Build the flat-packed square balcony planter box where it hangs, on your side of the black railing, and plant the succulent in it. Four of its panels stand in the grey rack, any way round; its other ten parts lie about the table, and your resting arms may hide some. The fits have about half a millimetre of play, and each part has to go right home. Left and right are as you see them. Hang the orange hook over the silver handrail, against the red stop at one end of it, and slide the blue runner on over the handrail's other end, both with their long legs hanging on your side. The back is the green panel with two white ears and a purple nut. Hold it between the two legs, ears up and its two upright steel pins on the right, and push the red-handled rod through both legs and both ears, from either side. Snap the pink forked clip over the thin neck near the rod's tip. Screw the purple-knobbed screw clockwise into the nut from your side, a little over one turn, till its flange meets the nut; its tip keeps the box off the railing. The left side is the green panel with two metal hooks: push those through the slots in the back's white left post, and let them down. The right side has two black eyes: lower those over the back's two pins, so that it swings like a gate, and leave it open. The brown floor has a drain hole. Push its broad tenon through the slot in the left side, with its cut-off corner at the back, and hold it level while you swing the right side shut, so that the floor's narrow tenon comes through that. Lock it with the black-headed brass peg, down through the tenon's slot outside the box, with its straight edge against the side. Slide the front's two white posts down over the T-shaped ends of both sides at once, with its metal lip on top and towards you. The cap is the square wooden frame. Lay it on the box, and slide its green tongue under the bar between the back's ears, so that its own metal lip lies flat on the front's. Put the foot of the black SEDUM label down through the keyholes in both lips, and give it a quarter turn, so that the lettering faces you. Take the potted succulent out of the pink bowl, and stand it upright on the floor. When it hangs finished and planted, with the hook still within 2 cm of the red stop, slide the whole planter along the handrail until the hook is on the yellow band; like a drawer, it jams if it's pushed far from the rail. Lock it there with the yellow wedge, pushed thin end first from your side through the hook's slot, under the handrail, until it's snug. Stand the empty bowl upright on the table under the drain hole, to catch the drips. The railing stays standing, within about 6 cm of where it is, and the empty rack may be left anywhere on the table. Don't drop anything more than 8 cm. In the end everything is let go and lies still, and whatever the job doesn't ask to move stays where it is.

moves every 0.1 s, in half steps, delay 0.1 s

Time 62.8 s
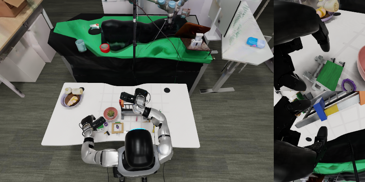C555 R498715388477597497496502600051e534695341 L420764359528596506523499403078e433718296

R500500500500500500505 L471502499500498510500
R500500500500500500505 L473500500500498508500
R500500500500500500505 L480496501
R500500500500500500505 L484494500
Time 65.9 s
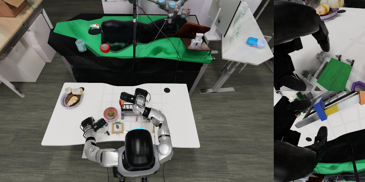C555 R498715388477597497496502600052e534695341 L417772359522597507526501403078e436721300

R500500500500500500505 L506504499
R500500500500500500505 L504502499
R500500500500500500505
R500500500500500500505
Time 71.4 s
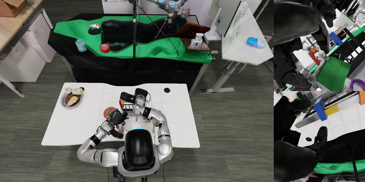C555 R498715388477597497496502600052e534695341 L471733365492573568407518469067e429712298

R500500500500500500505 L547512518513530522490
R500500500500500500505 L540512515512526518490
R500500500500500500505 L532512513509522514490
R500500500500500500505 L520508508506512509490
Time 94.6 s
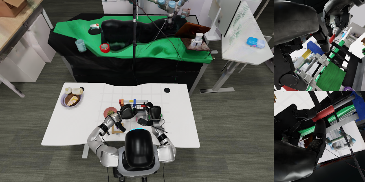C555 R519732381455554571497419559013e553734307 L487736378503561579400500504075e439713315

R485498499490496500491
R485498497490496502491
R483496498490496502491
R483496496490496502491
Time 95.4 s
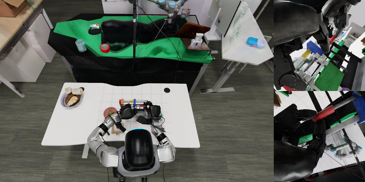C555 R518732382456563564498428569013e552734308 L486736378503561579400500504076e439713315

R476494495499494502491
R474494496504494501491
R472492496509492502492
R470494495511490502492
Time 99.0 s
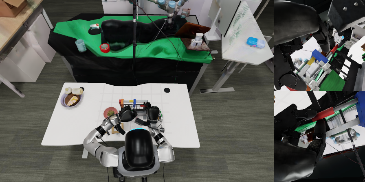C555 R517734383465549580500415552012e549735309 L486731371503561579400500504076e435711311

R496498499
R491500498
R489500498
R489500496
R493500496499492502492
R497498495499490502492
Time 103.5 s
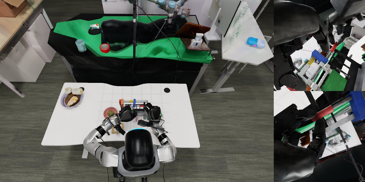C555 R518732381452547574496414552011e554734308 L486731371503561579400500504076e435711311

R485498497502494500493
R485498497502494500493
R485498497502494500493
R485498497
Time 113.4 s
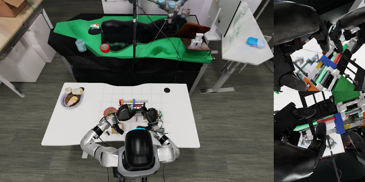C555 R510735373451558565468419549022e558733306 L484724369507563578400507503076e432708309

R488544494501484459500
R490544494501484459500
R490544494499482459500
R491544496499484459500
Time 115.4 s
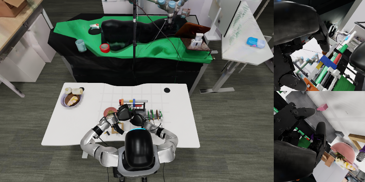C555 R499765366502585552401494514022e555725322 L484723369507563578400507503076e432708309

R499514504500496484500
R499514506500496484500
R501508506500498490500
R504504507
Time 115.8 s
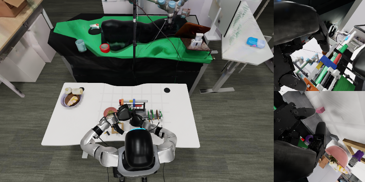C555 R498768366508585552401503510022e553725323 L484723369507563578400507503076e432708309

R501498506
R504496509
R502496510
R502496508
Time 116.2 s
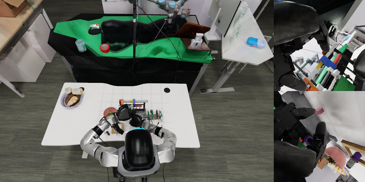C555 R498769366509585552401505509022e552725323 L484723369507563578400507503076e432708309

R504498507
R501498504
R501498504
R499496504
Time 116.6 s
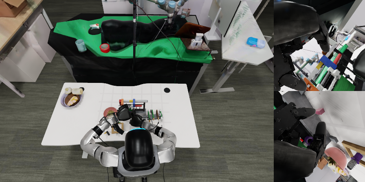C555 R499769366510585552401505510022e552725324 L484723369507563578400507503076e432708309

hold
hold
hold
hold
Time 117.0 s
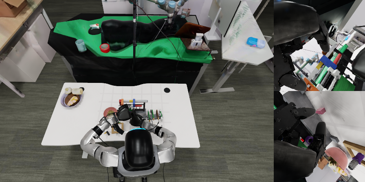C555 R499768367510585553401505510022e552725324 L484723369507563578400507503076e432708309

R500512508
R499522515
R503524514
R507522511
R503520505
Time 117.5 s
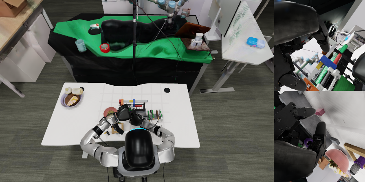C555 R499771369509584553401504511022e549725324 L484723369507563578400507503076e432708309

R506520507
R503516503
R503516503
R501516504
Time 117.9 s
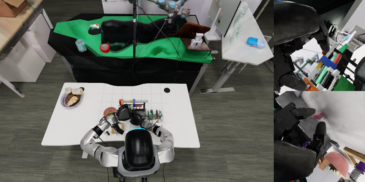C555 R499773371509584553401504511022e547725325 L484723369507563578400507503076e432708309

R503518505
R505514503
R504510501
R500506498
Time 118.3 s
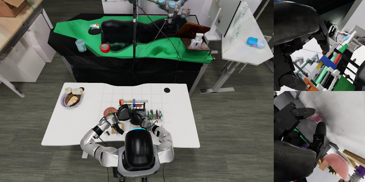C555 R499775372509585553401504511022e545725325 L484723369507563578400507503076e432708309

R504506499
R503506497
R503506495
R503504495
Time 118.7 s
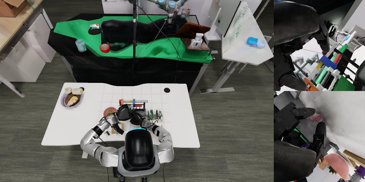C555 R499775372509584553401504511022e545725326 L484723369507563578400507503076e432708309

R501504496
R499504494
R499504496
R501504496
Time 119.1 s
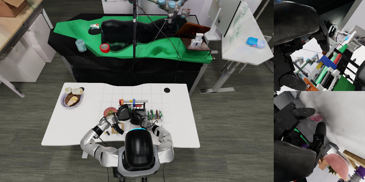C555 R499775372509584553401504511022e545725326 L484723369507563578400507503076e432708309

R501504496
R501504496
R499504496
R499504496498500500480
R501504498498500500480
R504502499500502500489
R502502500500502500494
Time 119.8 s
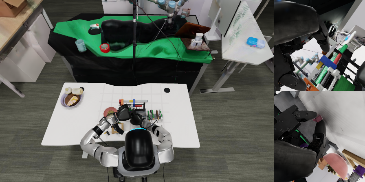C555 R499775372509584553401504510010e544725326 L484723369507563578400507503076e432708309

R502502500500502500494
R502502500498500499494
R502494500500500500494
R504484501
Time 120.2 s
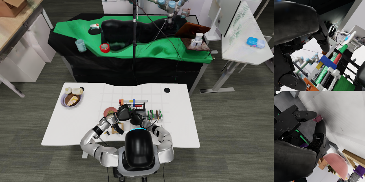C555 R499775372509584553401504510010e545725325 L484723369507563578400507503076e432708309

R503468503
R497452507504500501494
R490434509505500505494
R488424509506500507494
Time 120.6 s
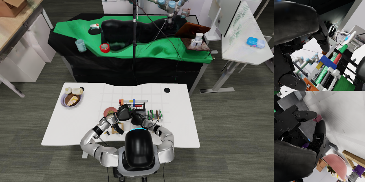C555 R501773370512585551401508510010e549724325 L484723369507563578400507503076e432708309

R486440511506500509494
R484460512506500509494
R489474515506502507494
R491476514506502507494
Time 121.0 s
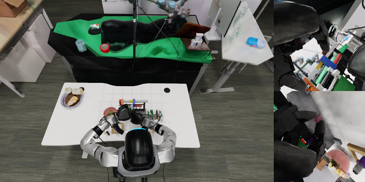C555 R501767370512585552401509509010e552723326 L484723369507563578400507503076e432708309

R489476515506502509494
R489476515506502509494
R493482512504502507494
R496488507
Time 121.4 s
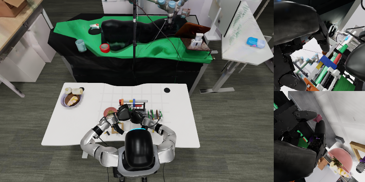C555 R500765371511584553401506510010e552722326 L484723369507563578400507503076e432708309

R497494505
hold
hold
hold
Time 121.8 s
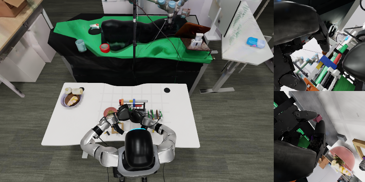C555 R499764372509584553401504510010e552722326 L484723369507563578400507503076e432708309

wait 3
L470496505505492497500
L440490508511484495500
L421484512515480494500
L451484509511488495500
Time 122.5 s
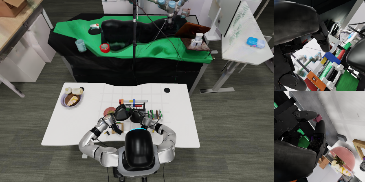C555 R499764372509584553401504510010e552722327 L478723370503561580400508498076e430707306

R491476486502498500494 L447488512511486495500
R479452472502496500494 L433496511513482495500
R471432462502492501494 L413500514515478494500
R466432461502492501494 L413500516517478494500
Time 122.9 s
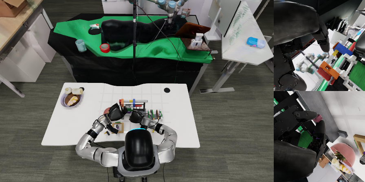C555 R497759370509584554401505509010e553721327 L468722371498555584401512490076e428706301

R465430465502492500494 L411504516515476494500
R464428467502494501494 L409508515516476496500
R461430474502494500494 L409514515516476496500
R456434479502492500494 L411520513516476496500
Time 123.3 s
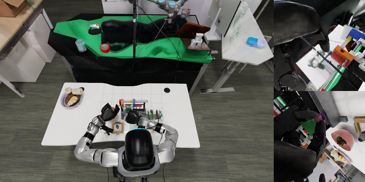C555 R491747364506583556400505504010e554719328 L454723373490548587404518479076e427707298

R456436486504492499494 L412524512516478496500
R446448498502490501494 L418526511514480497500
R445460511502490500494 L430526508510482500500
R454472521501494498494 L441524503506484501500
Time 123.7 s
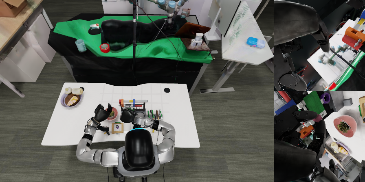C555 R482736362502581559400504498010e549715333 L441727376481540589408524469077e428710297

R468482520500496498494 L455520502504488501500
R476492522 L471512500502494501500
R479498523500498500494 L485506499
R483502524 L491500498
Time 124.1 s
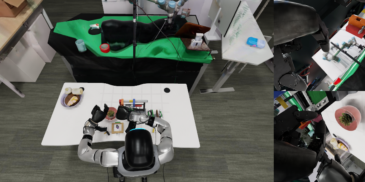C555 R475732366500581559400504495010e542712336 L435730376476538589410526465077e429712298

R488502521 L496500499
R490504517500498498494 L496500499
R489502513 L496500499
R491502512 L496500499
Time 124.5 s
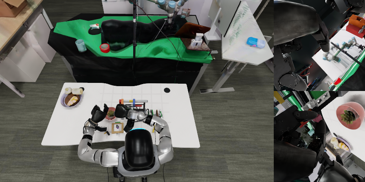C555 R472732369500580559400504494010e538710337 L434730376476538589410526465077e429712298

R491502512502498500494 L496500499
R493502512
R497502507
R501502504
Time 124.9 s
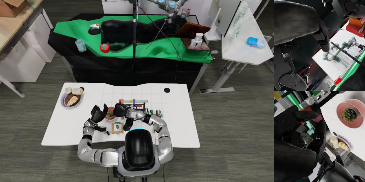C555 R470733371499580560400504493010e536709337 L434730376476538589410525465077e429712298

hold
hold
R501500504495498497494
R499500504491496496494
R498500509489498496494
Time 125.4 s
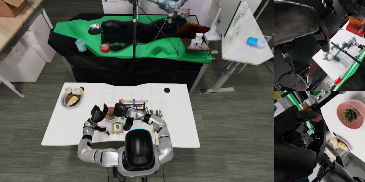C555 R470733371499581559400505492010e536708338 L434730376475538589410525465077e429712298

R496498511490498500494
R499498515492500502494
R501498514
R504498516498502500494
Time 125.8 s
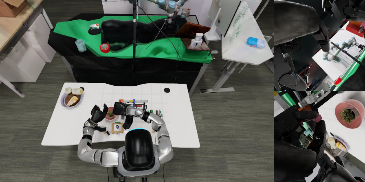C555 R470733373499583555401506490010e533706338 L434730376475538589410525465077e429712298

R505496513500504500494
R505496513
R507494513502506501494
R508496515
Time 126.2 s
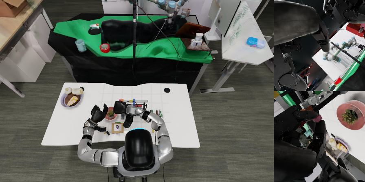C555 R470733375500583555401506491010e533705339 L434730376475538589410525465077e429712298

R506496515
R506496515
R503498514
R502496510500500500494
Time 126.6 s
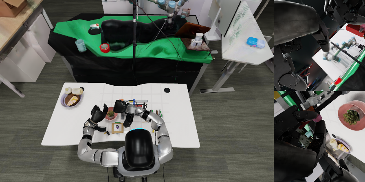C555 R470733376500584555401506492010e532705339 L434730376475538589410525465077e429712298

R502496508
R500498502
R498498499500500502494
R495500497498498500494
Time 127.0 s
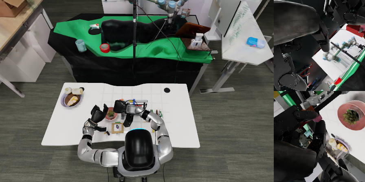C555 R470733376500584555401506490010e532704339 L434730376475538589410525465077e429712298

R497500497
hold
hold
hold
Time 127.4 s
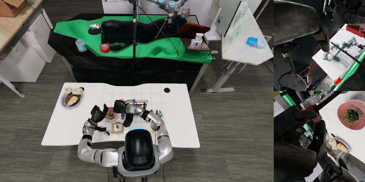C555 R470732376499584555401506490010e532704339 L434730376475538589410525465077e429712298

R500500498500500500521
R500500498500500500521
R500500498500500500515
R500502500500500500511
R500502500500500500509
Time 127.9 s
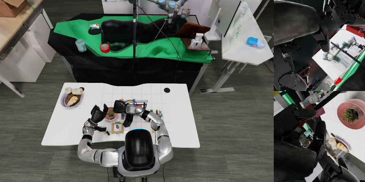C555 R470732375499584555401505490017e532704339 L434730376475538589410525465077e429712298

R500502500500500500507
R500500500500500500506
R500500500500500500506
R500500500500500500506
R501490496500500500505
R504478489502500500505
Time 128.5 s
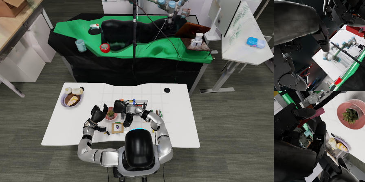C555 R470732375499584555401506490020e532704339 L434730376475538589410525465077e429712298

R501460479502500500505
R498448472500500502505
R497464478498500500505
R495478489499500502505
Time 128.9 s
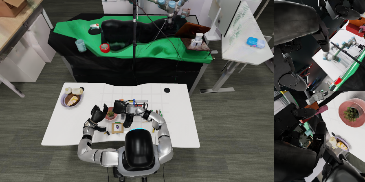C555 R470726372500583555401507490020e534703339 L434730376475538589410525465077e429712298

R498492499500500502505
R498494500500500502505
R498494500500500502505
R498494500500500502505
R498496500500500502505
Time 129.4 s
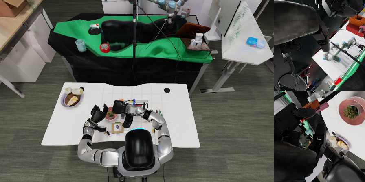C555 R470726371500584555401507490020e535703339 L434730376475538589410525465077e429712298

R498496500500500500505
R500498500500500500505
R500500500500500500505
R500502500500500500505
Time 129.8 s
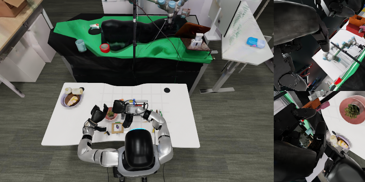C555 R470725372499583555401506490020e535703340 L434730376475538589410525465077e429712298

R500502500500500500505
R505484503501494496505 L512514491486494493460
R510466506504486491505 L525528484474490485460
R514454507504480489505 L538534479466490479461
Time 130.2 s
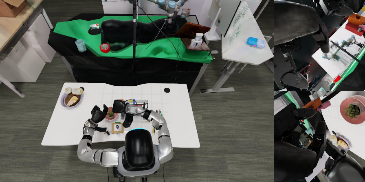C555 R470723372500583556401508488020e535701340 L434731375474542587411525461061e429712297

R514452507504480491505 L541536480464490479476
R511472504501488494505 L540536478463490480488
R506490501498494499505 L540538476462490478500
R504500501498500500505 L540540476462490478500
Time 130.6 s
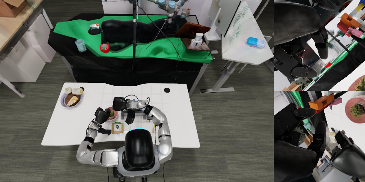C555 R472716373498581558403513478020e535695341 L440737372474563573417525449030e428712294

R503498503498502500505 L540540476462488478500
R503498503500502500505 L542540476460488478500
R503500503500502500505 L543540474460490478500
R500498502500500500505 L543540474462490478500
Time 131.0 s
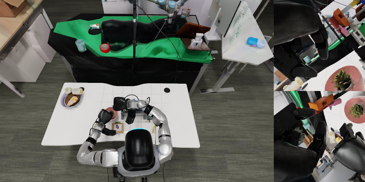C555 R472716373498582558403513478020e535694341 L446744368477580555425521437030e429714294

R500500502500500500505 L543540474462490478500
R500500502500500500505 L542540476462490478500
R500500498500500500505 L540538476463490480500
R500500500500500500505 L538532479465490481500
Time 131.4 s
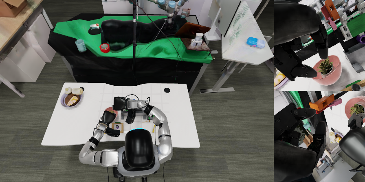C555 R472716373498582558403513478020e535694341 L452751364484593532432514428030e431716294

R500500498500500500505 L535528482469492482500
R500502500500500500505 L531522485476494485500
R500502500500500500505 L521514491486498491500
R500502500500500500505 L517512492488498493500
